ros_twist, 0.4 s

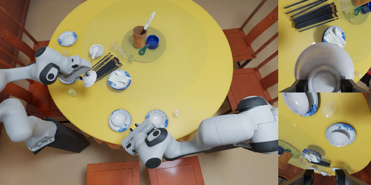R -22 38 266, 67 33 -66, -63 72 -28, 29. L 276 344 320, 0 -48 -87, 24 -85 47, 43. Camera -225 -5 1264, 39 2 -92, 1 -100 -1

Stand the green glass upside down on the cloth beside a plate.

right_twist: {linear: {x: 0.024, y: 0.036, z: -0.072}, angular: {x: -0.25, y: 0.04, z: 0.23}}
right_gripper: {position: 0.031}
left_twist: {linear: {x: 0.061, y: 0.082, z: -0.060}, angular: {x: 0.13, y: 0.09, z: 0.33}}
left_gripper: {position: 0.030}
